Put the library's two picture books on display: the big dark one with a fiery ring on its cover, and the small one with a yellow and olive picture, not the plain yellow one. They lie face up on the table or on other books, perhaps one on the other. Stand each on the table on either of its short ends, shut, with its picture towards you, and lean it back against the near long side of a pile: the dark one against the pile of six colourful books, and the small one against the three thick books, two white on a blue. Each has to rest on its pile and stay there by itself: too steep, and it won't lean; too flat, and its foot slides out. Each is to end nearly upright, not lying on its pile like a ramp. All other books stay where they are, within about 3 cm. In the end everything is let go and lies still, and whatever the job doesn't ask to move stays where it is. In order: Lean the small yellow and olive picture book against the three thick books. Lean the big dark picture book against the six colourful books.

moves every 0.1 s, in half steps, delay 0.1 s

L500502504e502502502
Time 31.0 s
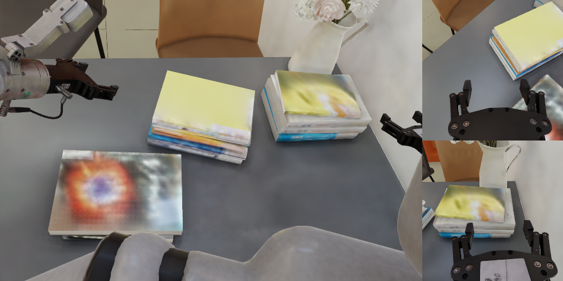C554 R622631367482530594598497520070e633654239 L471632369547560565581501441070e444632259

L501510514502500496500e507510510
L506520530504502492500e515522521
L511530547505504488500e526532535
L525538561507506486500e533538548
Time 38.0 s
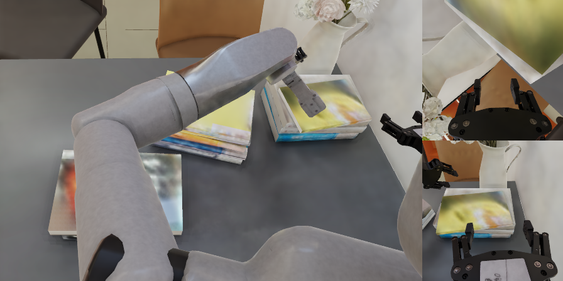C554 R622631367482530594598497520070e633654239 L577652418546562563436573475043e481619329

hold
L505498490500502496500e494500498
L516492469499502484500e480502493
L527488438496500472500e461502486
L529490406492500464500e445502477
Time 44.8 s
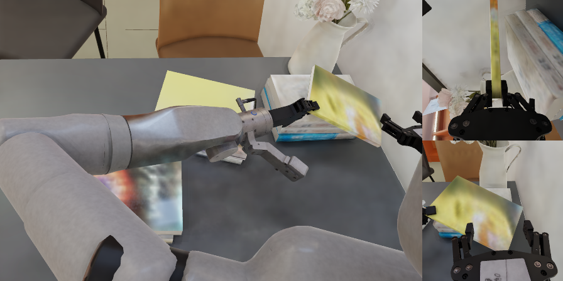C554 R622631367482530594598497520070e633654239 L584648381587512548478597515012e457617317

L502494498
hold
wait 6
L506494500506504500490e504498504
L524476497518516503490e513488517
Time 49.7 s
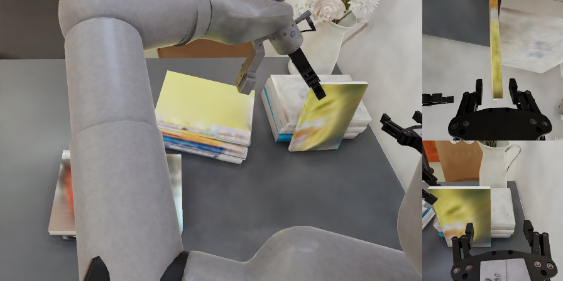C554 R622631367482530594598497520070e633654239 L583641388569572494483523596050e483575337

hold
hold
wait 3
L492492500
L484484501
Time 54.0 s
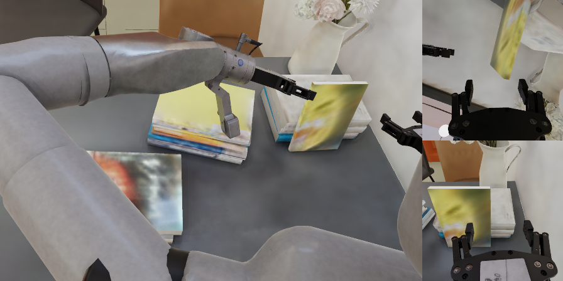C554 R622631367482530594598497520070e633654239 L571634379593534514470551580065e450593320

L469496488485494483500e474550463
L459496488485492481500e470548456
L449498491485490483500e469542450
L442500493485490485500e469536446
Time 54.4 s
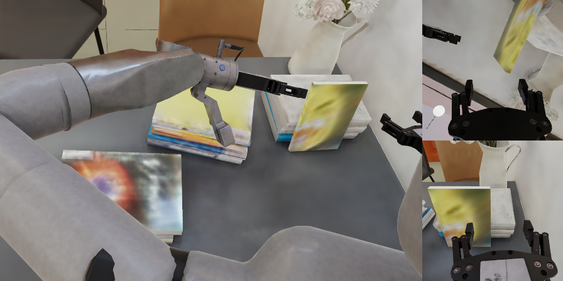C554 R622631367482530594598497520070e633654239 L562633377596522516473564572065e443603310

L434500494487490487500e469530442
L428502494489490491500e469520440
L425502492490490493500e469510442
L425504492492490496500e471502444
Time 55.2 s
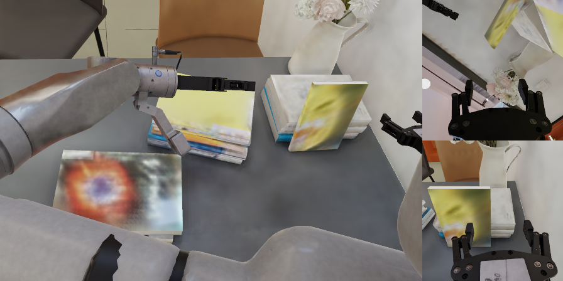C554 R622631367482530594598497520070e633654239 L536632374595518525470572562065e433605291

L461500484e486480471
L469502484498500504500e489482479
L477502487e491484482
L485500489498500504500e493488488
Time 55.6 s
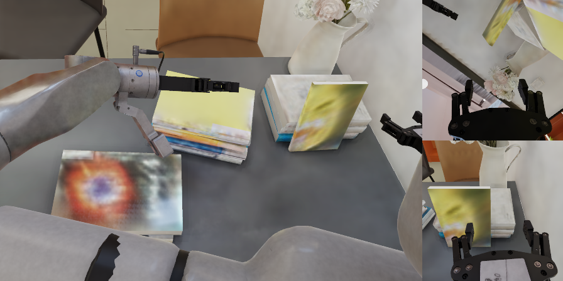C554 R622631367482530594598497520070e633654239 L530631372595520526468572561065e431602287

L492502492e496492494
L498500496e498496498
hold
hold
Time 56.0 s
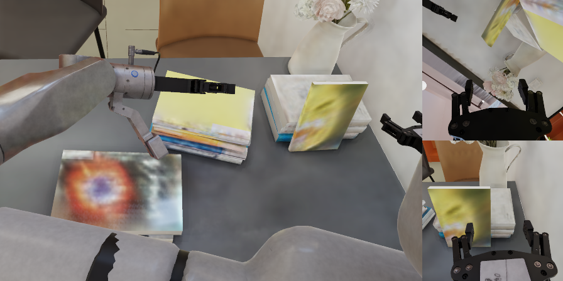C554 R622631367482530594598497520070e633654239 L529631371594521526467572561065e430601285

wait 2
Le502506500
L502500498498500496500e502516496
L502504496495500490500e506530492
L498508494493498484500e507546484
L486508499493492480500e510558469
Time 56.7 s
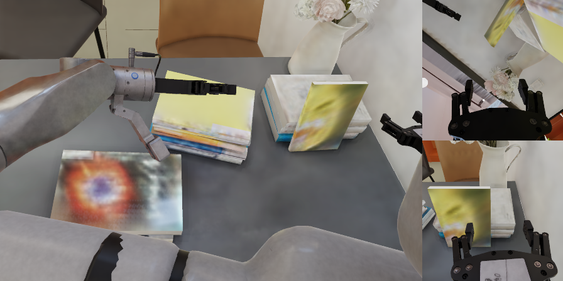C554 R622631367482530594598497520070e633654239 L529631370595516525472575559065e431606283

L470514500491488478500e514564455
L450522501487484479500e517566439
L424532500485476479500e520564423
L398540496485470481500e523556405
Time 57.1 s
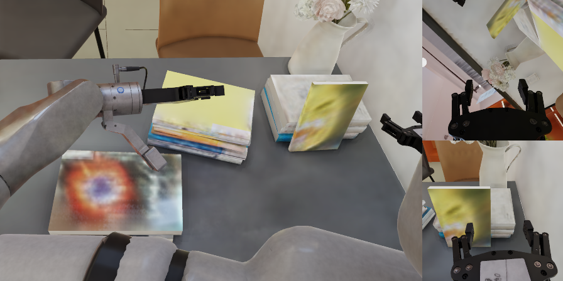C554 R622631367482530594598497520070e633654239 L521634370594504534478583551065e434617272

L373552487483464485500e526542390
L350560476481458489500e530528382
L333568459480456495500e531510376
L323568442480456499500e533494378
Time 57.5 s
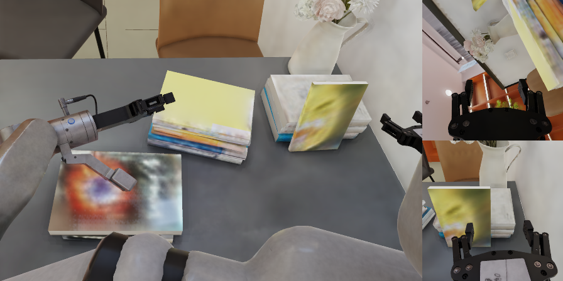C554 R622631367482530594598497520070e633654239 L494644365582502557474590535065e440623251

L322560428480458505500e536480386
L331550417480460509500e534470396
L347536414481464511500e533462408
L371526417483470511500e530462426
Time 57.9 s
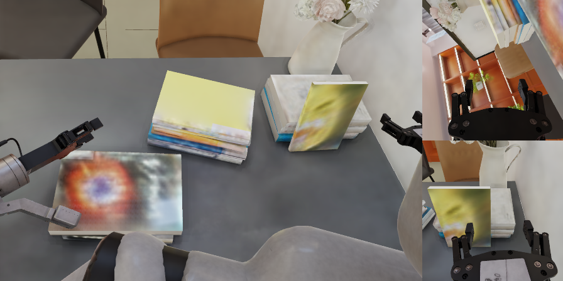C554 R622631367482530594598497520070e633654239 L463654350565514575463592515065e446620232

L400514433489476511500e523468445
L437508455492486506500e516478467
L471504478496494504500e507490486
L485502491
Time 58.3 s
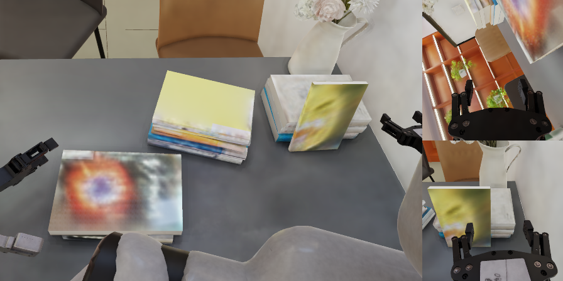C554 R622631367482530594598497520070e633654239 L450656342556520580459591506065e449616224

L490502495
L492500496
L492500496
L492500494
L494502496
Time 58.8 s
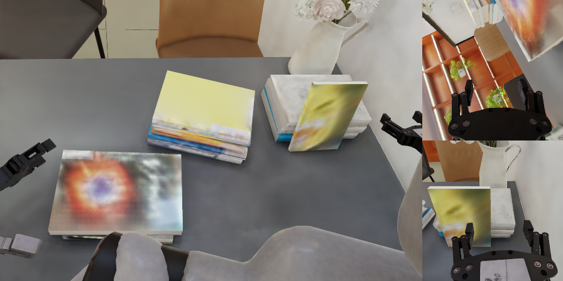C554 R622631367482530594598497520070e633654239 L450656342556521580458591506065e449615224

L496502498
hold
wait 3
L500510494496500492500
L501520488491502486500
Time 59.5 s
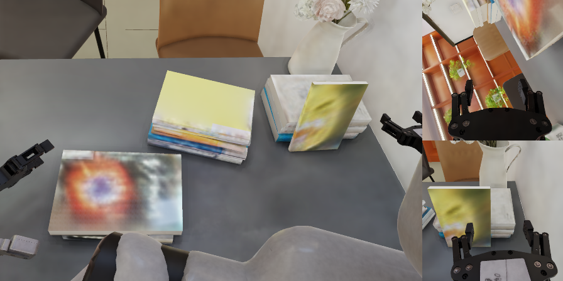C554 R622631367482530594598497520070e633654239 L449657340556521580460592504065e449615224

L501526486489502485500
L501524490489502485500
L502520492491502486500
L504518492493502488500
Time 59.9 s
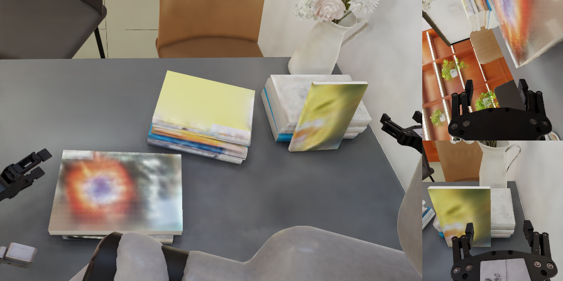C554 R622631367482530594598497520070e633654239 L449661338559521578469595498065e447614225

L504518492493500488500e484484509
L504516494493500490500e483480511
L504518492492502492500
L502514492494502492500
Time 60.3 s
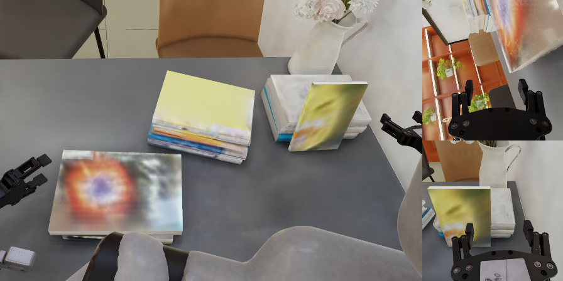C554 R622631367482530594598497520070e633654239 L449664337560520577475597494065e445613227

L502512494496502494500
L504510496496502494500
L506510498496502494500e486486509
L506508498496500494500e484482509
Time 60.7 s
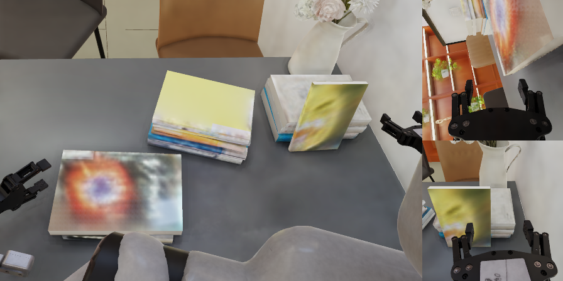C554 R622631367482530594598497520070e633654239 L450666336562519576479598492065e444612228

L506510496496500496500
L506512496496502496500
L506510496496502494500
L506508498496500494500
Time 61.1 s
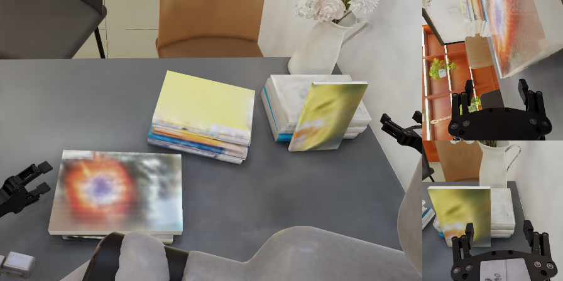C554 R622631367482530594598497520070e633654239 L450668335563520575482598489065e442610229

L506506498
L506508498498500496500e487486511
L506508498498502494500e485484515
L506512494496502494500
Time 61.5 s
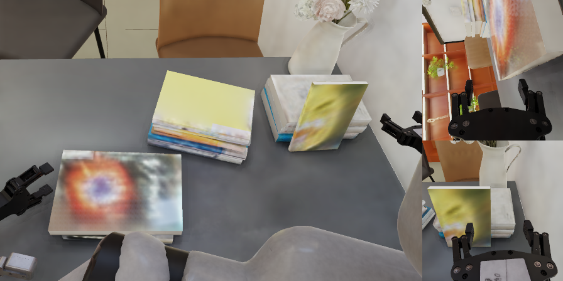C554 R622631367482530594598497520070e633654239 L451669335564519575485598488065e441609230

L504510494496500494500
L504506498
hold
Le494492506
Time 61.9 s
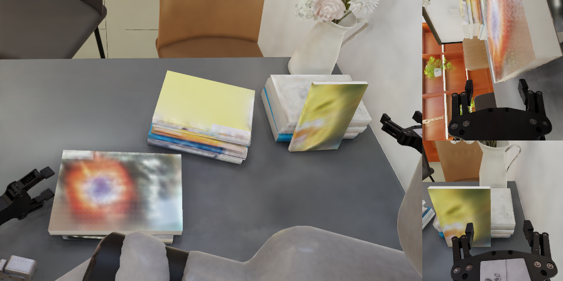C554 R622631367482530594598497520070e633654239 L451670334564519574487598486065e440609231

Le494492506
hold
hold
hold
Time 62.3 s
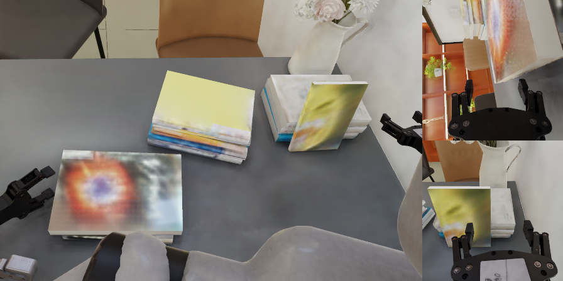C554 R622631367482530594598497520070e633654239 L452670334564519574488598486065e440608232

L502508502
L502514502
L508508508
L511502513
L513498515
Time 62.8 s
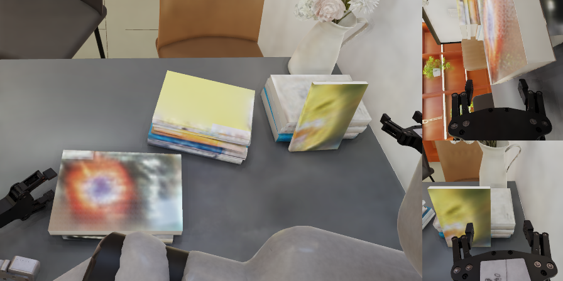C554 R622631367482530594598497520070e633654239 L453672335564519574488598485065e440609233

L513498513
L513496513e492494508
L511496511e492494508
L510500507
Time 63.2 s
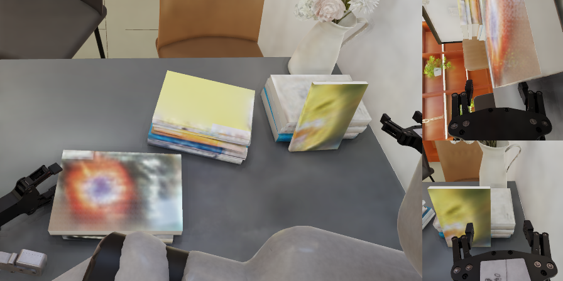C554 R622631367482530594598497520070e633654239 L454672337564519575488598486065e439609233

L508500508
L511498509
L508498508
L506498508
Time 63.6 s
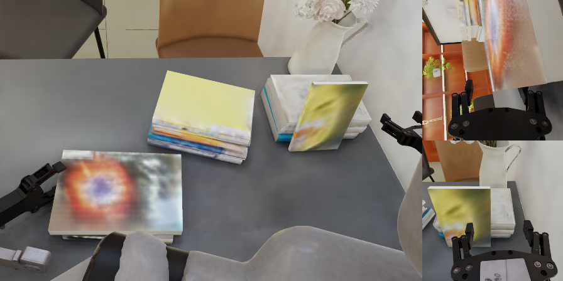C554 R622631367482530594598497520070e633654239 L456672338564519574488598486065e439609234

L506498508
L509498510
L509498510
L508498508
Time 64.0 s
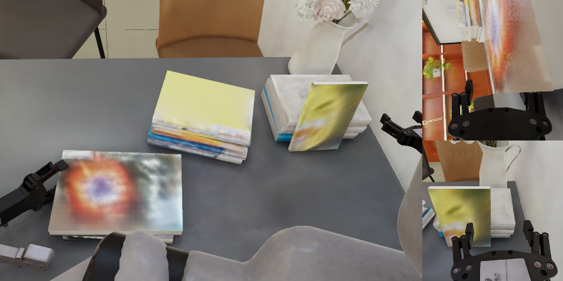C554 R622631367482530594598497520070e633654239 L456672340564519574488598485065e439610234

L504494502508502498481
L502492498516502497481
L498494498520500495466
L498490498520500495476
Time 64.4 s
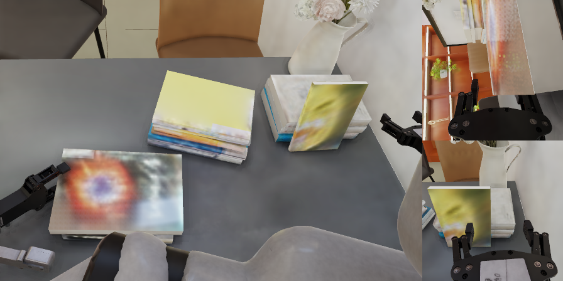C554 R622631367482530594598497520070e633654239 L457672339565511575489599494041e439612235

L498494500512500497460
L498496502504500498471
L498496504502500498479
L498494504502500500479
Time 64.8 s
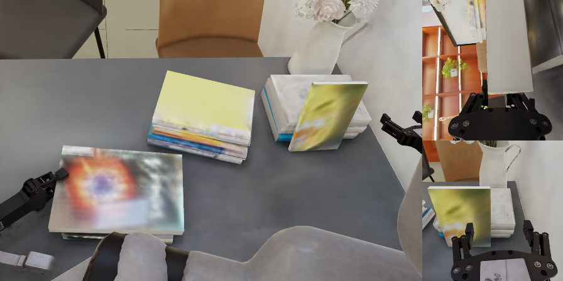C554 R622631367482530594598497520070e633654239 L457672339566507575491600499022e440614236

L500494504502500500479
L500494502
L500496502
L500496502
L500496502
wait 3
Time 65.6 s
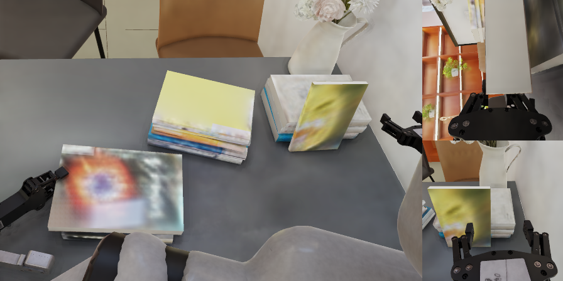C554 R622631367482530594598497520070e633654239 L457671339566507575491600499022e440613235

hold
L502488500498500506490
L504476500499500512490
L506472498499500514490
L504480498499500512490
L504480498499500512490
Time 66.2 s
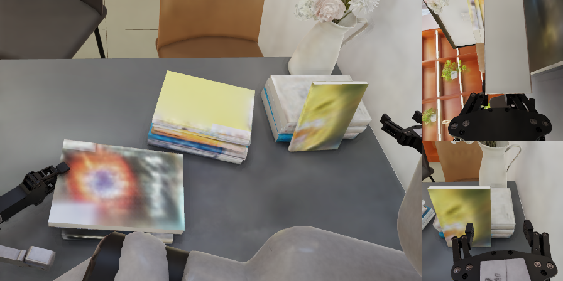C554 R622631367482530594598497520070e633654239 L458666339565513575482598499022e440609232

L506476498499500514490
L508474498499500514490
L506480498499500512490
L506480498499500512490e521500473
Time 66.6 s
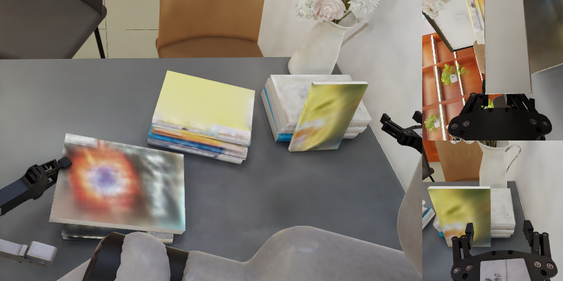C554 R622631367482530594598497520070e633654239 L459661340564519575473596498022e442606228

L508478498499498514490e526506469
L510474497499498516490
L508480498499500512490
L506482498499500512490e521508479
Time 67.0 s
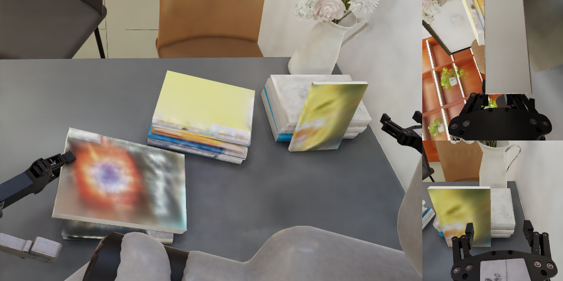C554 R622631367482530594598497520070e633654239 L461656340561525575464593498022e445605223

L508480498499500514490e527516476
L510476499499500516490
L508482500499500512490
L510482499499500512490e519510483
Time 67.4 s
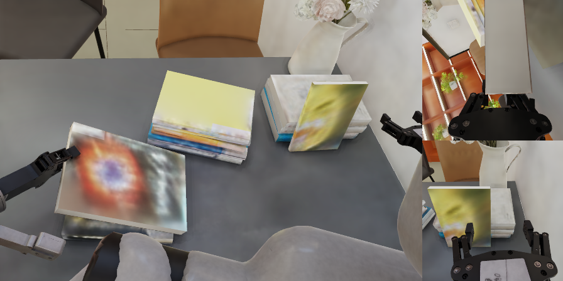C554 R622631367482530594598497520070e633654239 L463652340559531575456590497022e449606219

L512480499499498514490e525514483
L512478499499498516490
L510484499499500512490
L508482500499500510490
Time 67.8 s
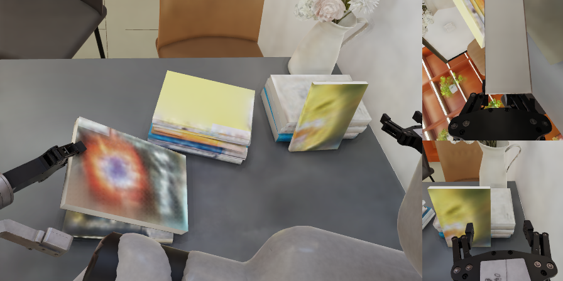C554 R622631367482530594598497520070e633654239 L466647340556537574448585497022e452607217

L508478498499500510490e513506489
L508474498499500510490e515510489
L508472502501498510490
L510470503503498510490
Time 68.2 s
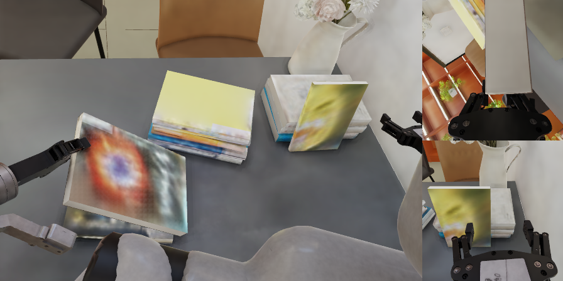C554 R622631367482530594598497520070e633654239 L468643340553542574442581495022e453606215

L512472501501500510490
L518476503500506508490
L522482507500514506490e485504515
L527484509500516506490e477506521
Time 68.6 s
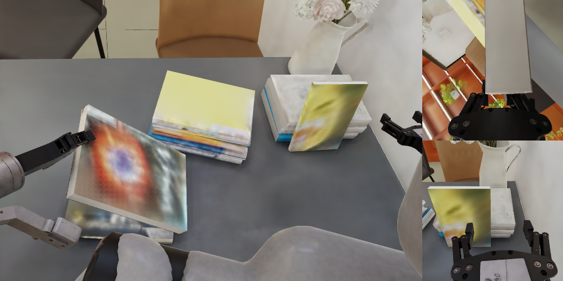C554 R622631367482530594598497520070e633654239 L472639340553545571437578498022e452605215

L519486509502512504490
L520486507502512504490
L525486509500516504490
L525484511500516506490
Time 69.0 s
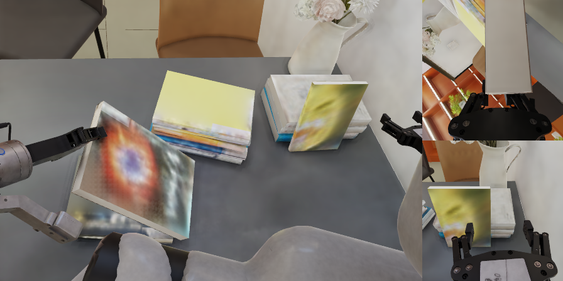C554 R622631367482530594598497520070e633654239 L476636342558547566434575505022e448605220

L519486509502512504490
L516488507502512506490
L521486509502516506490
L525484511502516506490
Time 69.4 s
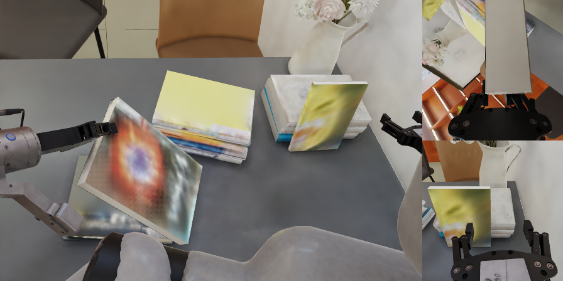C554 R622631367482530594598497520070e633654239 L481634343563549560432572512022e443604224

L517488509502512504490e477484525
L517488509502514504490e477482527
L519490511502516506490
L523488511502516508490
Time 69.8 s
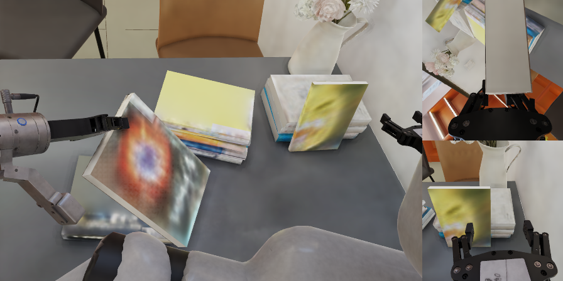C554 R622631367482530594598497520070e633654239 L485632345567551554431570521022e439602230

L519488509502512506490
L517488511502514504490
L519488511502516506490
L521486513502516506490
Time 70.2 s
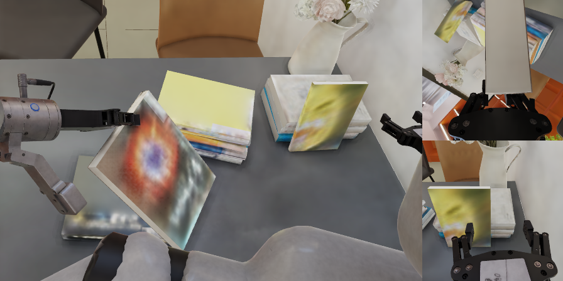C554 R622631367482530594598497520070e633654239 L490630346571553547431566529022e435600237

L517488511502514504490
L517488511504514504490
L519488513504516506490e484482537
L523486513504518506490e482478543
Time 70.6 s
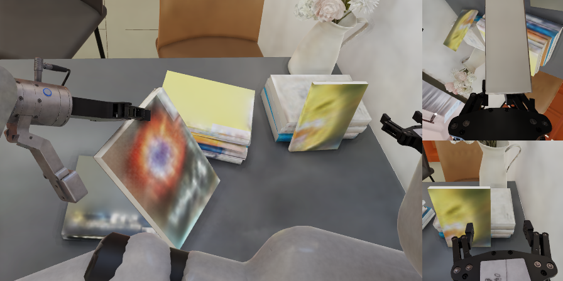C554 R622631367482530594598497520070e633654239 L494628348574555539433563538022e431599245

L517490511504514506490
L515490513504512506490
L519490513504516506490
L523486515504518506490
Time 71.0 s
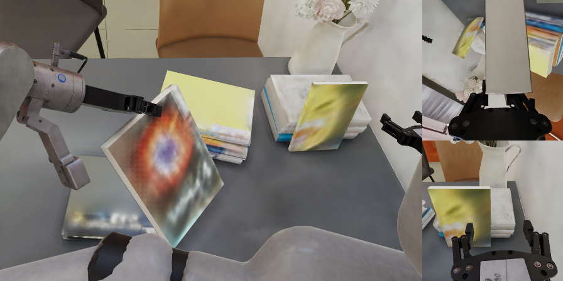C554 R622631367482530594598497520070e633654239 L498626349575557532435559547022e429596252

L517488513504514504490
L517488513504514504490
L519490515506516504490
L523488515506520506490
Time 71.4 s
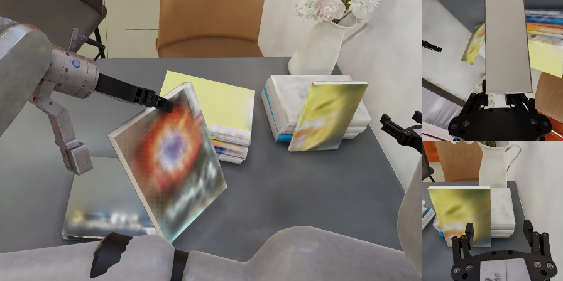C554 R622631367482530594598497520070e633654239 L503624351577559524439556557022e427593261

L515490513504514504490
L517490513504514504490
L519490515506518504490
L523486519508520504490
